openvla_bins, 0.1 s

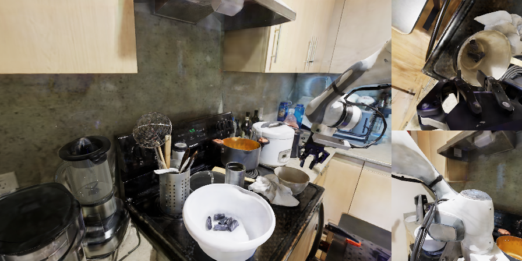R 515 164 922, -16 93 34, -97 -20 9, 34. Camera 548, 3 -95 -31

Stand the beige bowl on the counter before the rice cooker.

129 128 128 128 128 128 111
